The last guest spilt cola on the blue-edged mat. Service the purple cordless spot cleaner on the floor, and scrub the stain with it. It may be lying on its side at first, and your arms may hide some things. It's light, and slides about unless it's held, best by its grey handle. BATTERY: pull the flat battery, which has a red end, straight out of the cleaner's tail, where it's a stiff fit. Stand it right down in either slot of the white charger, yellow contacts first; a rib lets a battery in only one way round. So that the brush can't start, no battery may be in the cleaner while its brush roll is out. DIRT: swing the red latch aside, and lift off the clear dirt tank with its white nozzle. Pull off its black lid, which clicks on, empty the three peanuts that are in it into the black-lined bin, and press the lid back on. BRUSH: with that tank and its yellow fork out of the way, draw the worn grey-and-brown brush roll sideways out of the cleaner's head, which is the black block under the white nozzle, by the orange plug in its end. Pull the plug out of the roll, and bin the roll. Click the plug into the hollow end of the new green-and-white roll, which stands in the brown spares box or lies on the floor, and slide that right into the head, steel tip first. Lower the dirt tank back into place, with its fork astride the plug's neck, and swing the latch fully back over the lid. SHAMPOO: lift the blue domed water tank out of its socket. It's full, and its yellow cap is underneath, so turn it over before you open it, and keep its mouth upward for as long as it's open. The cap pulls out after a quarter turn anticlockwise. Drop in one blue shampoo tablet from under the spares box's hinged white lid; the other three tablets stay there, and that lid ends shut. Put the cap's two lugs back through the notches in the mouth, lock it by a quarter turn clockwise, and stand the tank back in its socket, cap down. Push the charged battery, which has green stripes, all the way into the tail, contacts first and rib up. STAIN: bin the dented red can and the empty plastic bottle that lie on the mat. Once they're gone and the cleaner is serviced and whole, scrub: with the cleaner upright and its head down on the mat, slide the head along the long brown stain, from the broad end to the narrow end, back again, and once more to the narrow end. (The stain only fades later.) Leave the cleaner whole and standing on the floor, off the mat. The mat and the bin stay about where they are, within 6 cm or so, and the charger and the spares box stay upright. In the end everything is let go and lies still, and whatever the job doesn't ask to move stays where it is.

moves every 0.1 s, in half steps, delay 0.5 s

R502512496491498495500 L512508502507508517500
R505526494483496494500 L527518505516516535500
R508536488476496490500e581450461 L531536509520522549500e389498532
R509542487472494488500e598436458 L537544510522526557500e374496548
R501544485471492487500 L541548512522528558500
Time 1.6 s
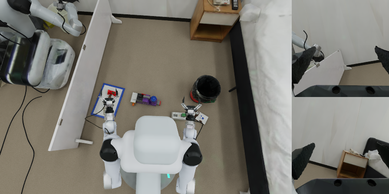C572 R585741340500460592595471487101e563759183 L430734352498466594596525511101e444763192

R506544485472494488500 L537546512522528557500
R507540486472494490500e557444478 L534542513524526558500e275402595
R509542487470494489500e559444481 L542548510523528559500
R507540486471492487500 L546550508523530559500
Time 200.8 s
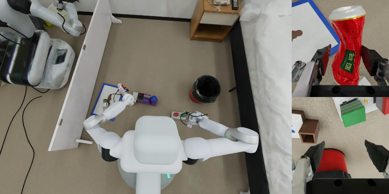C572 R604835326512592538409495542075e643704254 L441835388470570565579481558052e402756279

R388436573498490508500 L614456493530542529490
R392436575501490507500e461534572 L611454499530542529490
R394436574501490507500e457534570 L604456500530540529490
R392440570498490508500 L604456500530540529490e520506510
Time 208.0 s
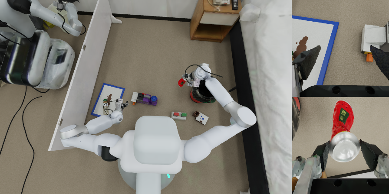C572 R588772388489593535402484513053e634690281 L438831354500572569600503496087e375729259

R650514501500504491490e489488512 L372546470461482498500
R636528503502504492490 L394532483470484498500
R616546502501504494490 L421524488479488498500
R563574496 L461514493489494499500
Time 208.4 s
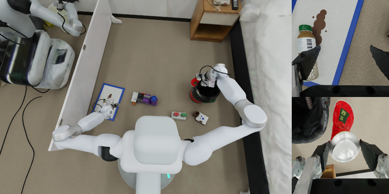C572 R618772389494593536402488514053e633670278 L415840348498588547600500505087e371721257

R525590499e482526543 L486506502
R497600496e481530546 L502502501
R504602493 Le499488511
R505602494 Le498486512
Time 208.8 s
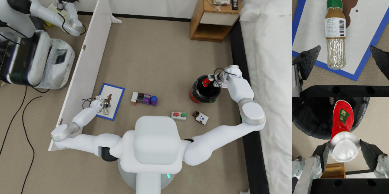C572 R645776389499593537401493515053e632669280 L394848342496597523599500515087e371720257

R502602496
R500578500
R501560498
R501528503500500500524
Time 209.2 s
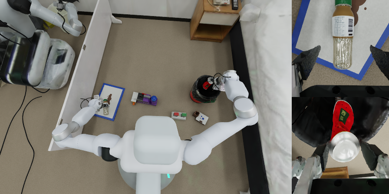C572 R650794389500593537401494516053e629676288 L391849341496598520599500516087e371720259

R499508502500500500524
R500498504502500501520
R498498504502500501506
hold
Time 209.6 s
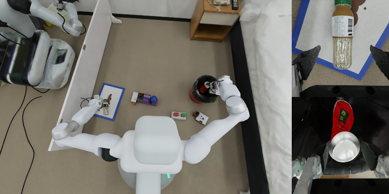C572 R651812388500593536401494516053e626685294 L391849341496598520599501516087e371719260

hold
hold
hold
hold
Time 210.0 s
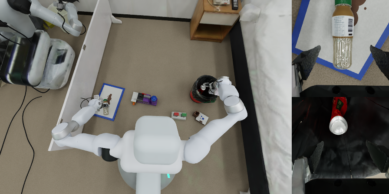C572 R651814388500593536401494516075e626688295 L390849341496598520599500516087e371719260

hold
hold
hold
hold
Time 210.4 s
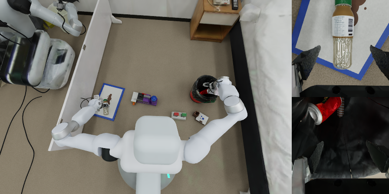C572 R651814389500593537401494516075e626688295 L390849341496598520599500516087e371719260

hold
hold
hold
hold
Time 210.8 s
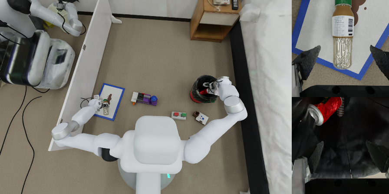C572 R651814389500593537401494516075e626688295 L390849341496598520599500516087e371719260

L497520505
L493540510500502500500
L494556511
L492558512500502500500
L494556511
L493552510
L495540509e515518528
L495530506e511508526
L496514503
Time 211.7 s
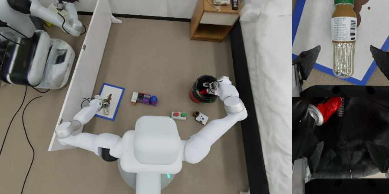C572 R651814389500593537401494516075e626688295 L390857343497598520599500515087e374724263

L500506500
hold
L504502500
L506502501
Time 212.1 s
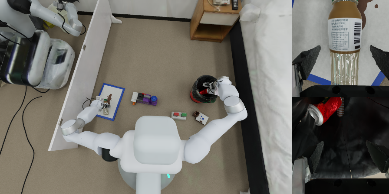C572 R651814389500593537401494516075e626688295 L389866345497598520599500515087e377730267

L504502500
L504502500
hold
L504500500
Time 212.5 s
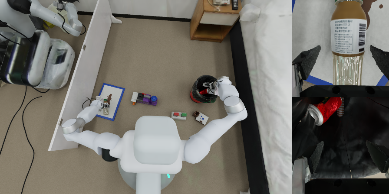C572 R651814389500593537401494516075e626688295 L388868345497598520599500515087e377730268

L504500500
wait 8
L500500500500500500460
L500500500500500500460
L500500500500500500460
L500500500500500500460
L500500500500500500460
L500500500500500500460
L500500500500500500460
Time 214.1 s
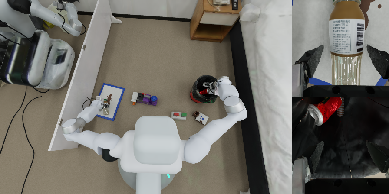C572 R651814389500593537401494516075e626688295 L389868345497598520599500515068e377730268

L500478500
L500456500
L498442504
L503442504
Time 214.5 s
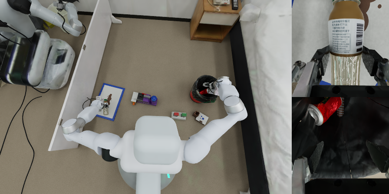C572 R651814389500593537401494516075e626688295 L389868345497598520599500515053e377730268

L504466502
L504488502
hold
hold
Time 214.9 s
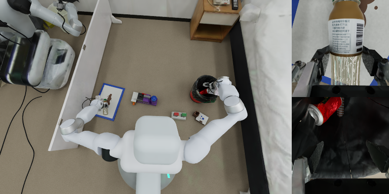C572 R651814389500593537401494516075e626688295 L389862345497598520599500515053e376727267

hold
hold
hold
hold
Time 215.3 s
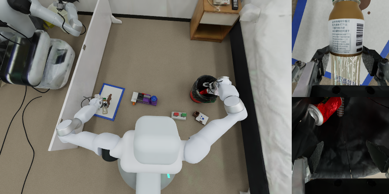C572 R651814389500593537401494516075e626687295 L389856346497598521599500515053e374723265

R500470500
R500438500
R481414502
R460408499499498502500
R407442497497496505500 Le500490513
R371476496497498505500 Le500488513
R346496488496496507500
R346492493498494508500 L500500504
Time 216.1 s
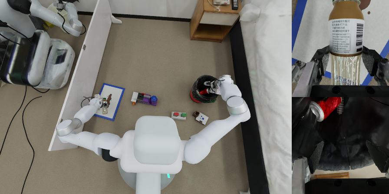C572 R650806389500593537401494516075e627683292 L389856346497598521599500515053e374723265

R348492493498494508509 L536484518514504503490
R351492493497494505509 L569468531527508505490
R352492491497496505506 L612456536536514505490
R351492493497496505500 L626450543542516506490
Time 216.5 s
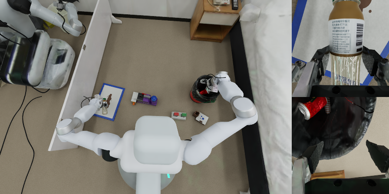C572 R633796388499594535402492517075e628674288 L389857345497598520599500515053e373722266

R352492491497494505500 L638446542540516505490
R352492491497494505500 L637448539538516504490
R355496488497496505500e469510538 L638448542540516505490
R357496489497496505500e468516540 L632450541539514507490
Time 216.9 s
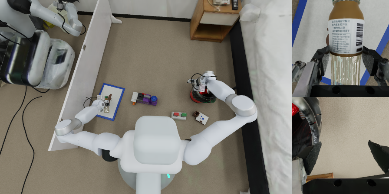C572 R603794387494594534402488515082e625670291 L396852350494594533599502512053e373721265

R353496489496496507500 L635448540538514504490
R352494491497496505500 L629446542540514505490e544574511
R356494491500496504500 L625448542539514507490e553580511
R356494491499496506500e447526547 L623450541538512504490
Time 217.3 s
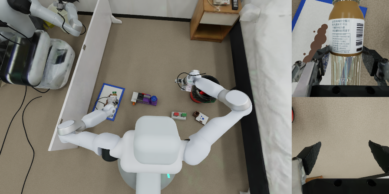C572 R574792386490594533402485514083e618667298 L421840361493579561600506503053e375726266

R357496489497496505500e445534546 L617448547540512505490
R355494493496496507500 L618452545541512508490
R356492495497496505500 L617450547543512509490
R360492497499498506500 L617450547543514509490e586564522
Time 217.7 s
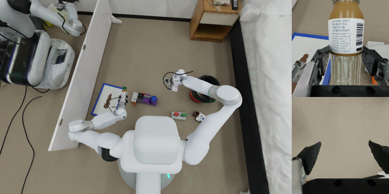C572 R545791385486594531403481513083e608669307 L447829370497557582599513495053e383739270

R386496498e443536531 L589462537534510509490e571548512
R418498498e461538523 L560478527524506506490
R459500501 L528490515512502502490
R484500501 L510498507
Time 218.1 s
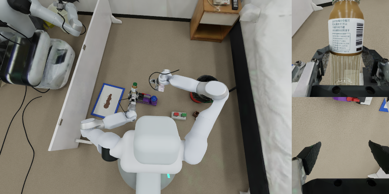C572 R516789382482594529403478511083e596674317 L473817379503530595598519491053e396753275

R503502504
hold
L504498500
L504498500
